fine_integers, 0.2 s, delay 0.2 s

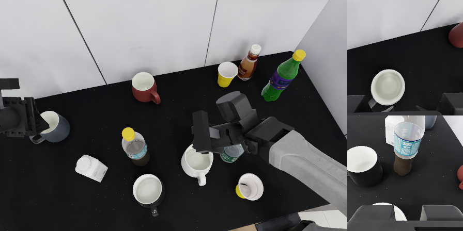R 329 -117 116, 25 71 -65, 97 -22 13, 7. L 500 306 152, 51 -33 -80, -37 -92 15, 36. Camera 152 1 749, 41 -12 -90, -28 -96 0
32907,-11725,11582,-19299,-16350,-10010,672,50016,30627,15155,27190,-4572,8510,3642

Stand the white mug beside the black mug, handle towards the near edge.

28979,-11266,9925,-17922,-17101,-9057,0,50021,30629,15163,27190,-4573,8514,3599
